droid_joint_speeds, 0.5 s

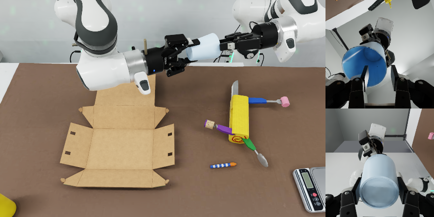R joints 13 10 7 -106 89 91 -27, 466 61 381, -35 94 1, 0 1 -100, 61. L joints -8 -27 -2 -141 -96 109 -36, 462 133 399, 25 -97 -6, 86 19 48, 40. Camera 1064 -33 896, -59 -1 -81, -1 100 0

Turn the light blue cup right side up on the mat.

[0.00, 0.00, 0.00, 0.00, 0.00, 0.00, 0.00, 0.76, 0.00, 0.00, 0.00, 0.01, 0.01, 0.00, -0.01, 1.00]
